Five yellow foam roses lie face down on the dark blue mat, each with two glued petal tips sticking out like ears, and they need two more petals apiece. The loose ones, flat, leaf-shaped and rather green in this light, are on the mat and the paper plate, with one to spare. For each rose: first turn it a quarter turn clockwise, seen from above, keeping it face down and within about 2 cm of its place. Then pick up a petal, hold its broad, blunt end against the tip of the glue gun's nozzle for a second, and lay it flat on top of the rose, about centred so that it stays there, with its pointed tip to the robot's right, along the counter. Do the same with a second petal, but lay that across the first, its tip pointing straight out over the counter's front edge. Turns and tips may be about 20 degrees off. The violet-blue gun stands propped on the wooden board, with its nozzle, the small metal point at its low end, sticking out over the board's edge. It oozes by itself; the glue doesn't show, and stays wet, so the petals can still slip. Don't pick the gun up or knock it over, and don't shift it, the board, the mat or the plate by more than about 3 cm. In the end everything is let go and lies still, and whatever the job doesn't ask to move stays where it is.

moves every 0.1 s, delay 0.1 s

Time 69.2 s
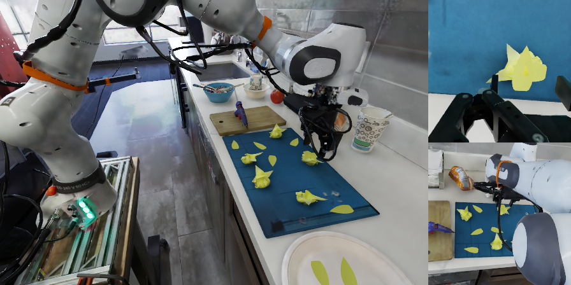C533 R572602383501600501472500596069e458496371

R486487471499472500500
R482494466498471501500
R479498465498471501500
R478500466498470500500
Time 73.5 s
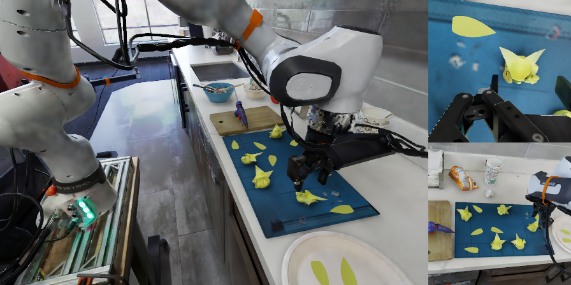C533 R553601343500600500404500470069e446484353

R502522500
R503523500
R505521500
R505519499
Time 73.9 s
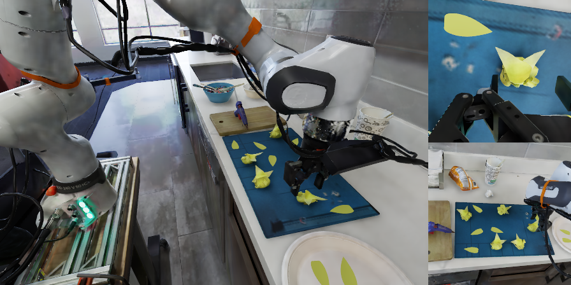C533 R552605344500600500405500470069e446485353

R506517499
R505514499
R505514499
R505514499
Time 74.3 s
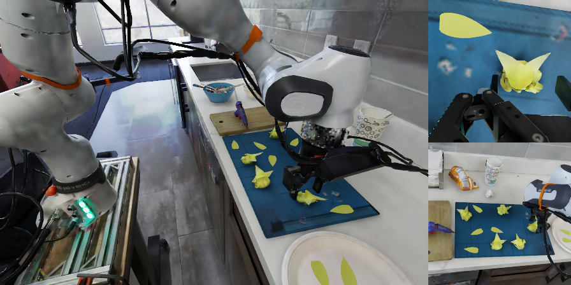C533 R552609344500600500405500470069e448486353

R505513499
R505511498
R505508498
R505506498
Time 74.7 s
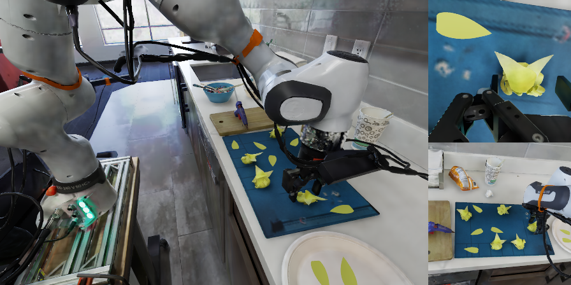C533 R552611344500600500405500470069e449486352

R506506498
R505506498
R505505498
R505504498
R505502498
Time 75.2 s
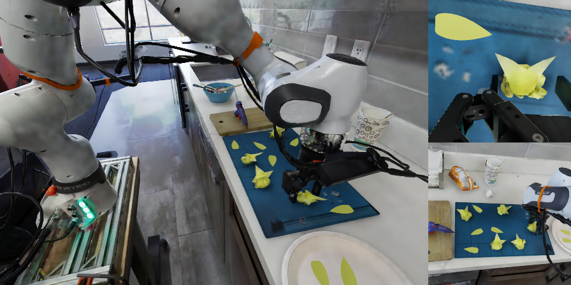C533 R552612344500600500404500471069e449487352

R504500499
R503499500
hold
hold
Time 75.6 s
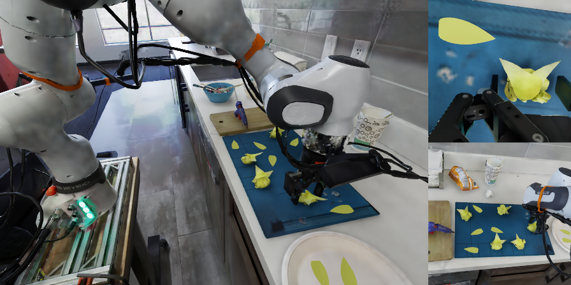C533 R554612343500600500404500471069e450488352

hold
R498500501
R498500501
R498500500
R498500500
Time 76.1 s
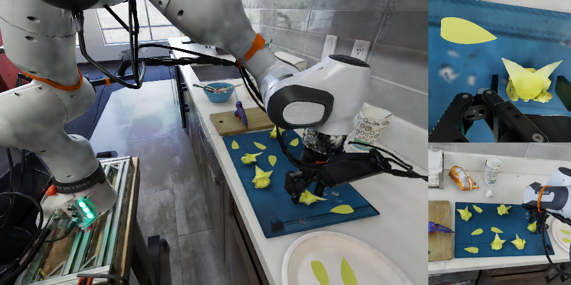C533 R554612344500600500404500471069e450488352

R498500500
R498500500
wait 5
R500499500500500500460
R500499500500500500460
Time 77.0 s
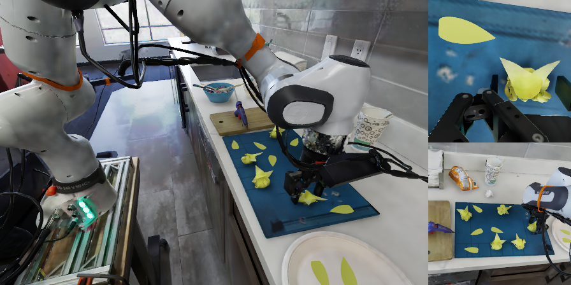C533 R553612344500600500404500471067e450488352

R500499500500500500460
R500499500500500500460
R500499500500500500460
R500499500500500500461
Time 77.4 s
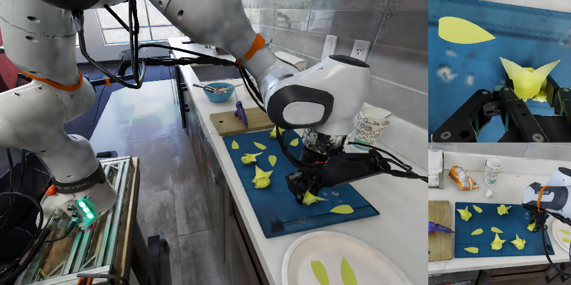C533 R553612344500600500404500471039e450488352

R500499500500500500461
R500499500500500500461
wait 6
R500498500
R499496500
R499496500500512500490
R499497500500525500490
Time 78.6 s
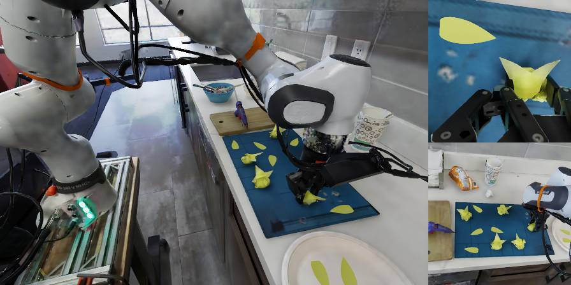C533 R554612343500600500404500472039e450488352

R499498501500545500490
R499498502501560499490
R499499504502569499490
R500498504502574499490
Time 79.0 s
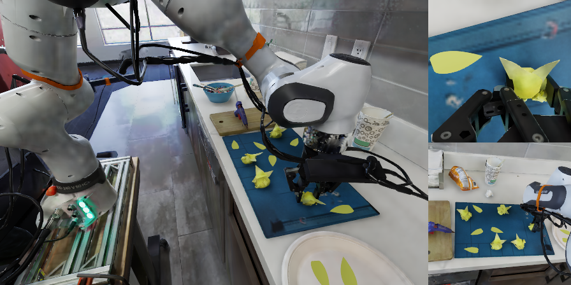C533 R553612342499600498401500517039e450488354

R500499504502574498490
R500499504502573498490
R500499504502561498490
R500499504502551498490
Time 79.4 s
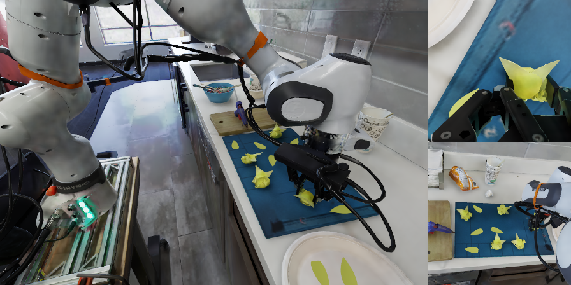C533 R553612342499600498439501579039e451488358

R502501503502532498490
R503503503502518499490
R503503503502509499490
R503504503502505499490
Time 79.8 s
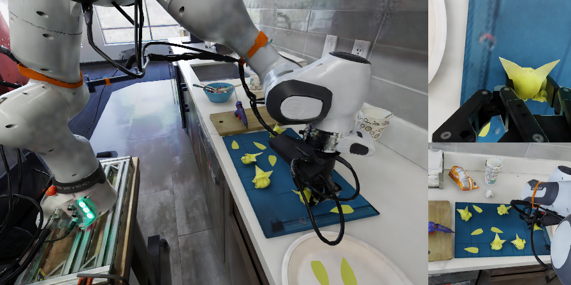C533 R553611343499600498467502595039e451488360

R503504503503503499490
R503504503503502499490
R503504503502501499490
R503504502
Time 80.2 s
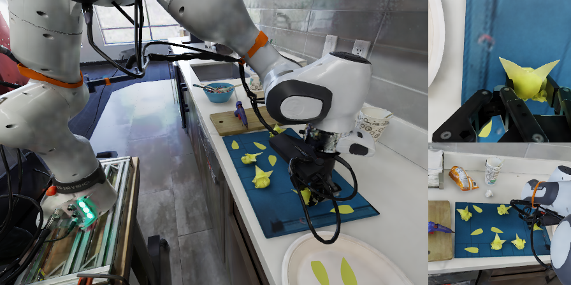C533 R553611343499600498470501595039e451488360

R503504502
R503504501
R503503500
R503502500
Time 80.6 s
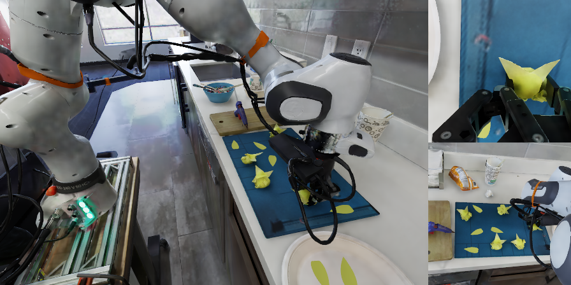C533 R553612343499600500471500596039e451488360

R503501499
hold
hold
hold
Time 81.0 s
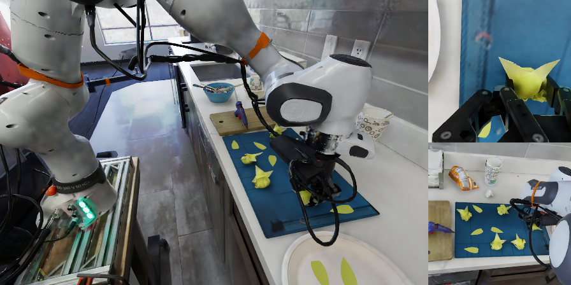C533 R554612343500600500471500596039e451488360

hold
hold
R499500500501500500518
R499500500501500500518
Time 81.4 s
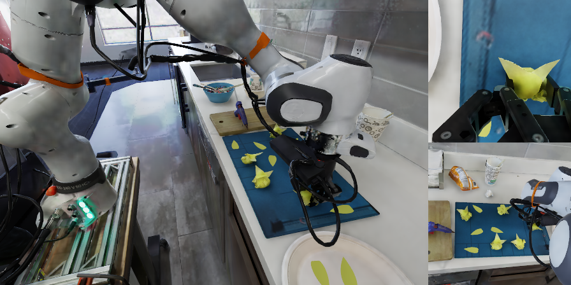C533 R554612343500600500470500595039e452488360

R499500500500500500518
R499500500500500500512
hold
hold
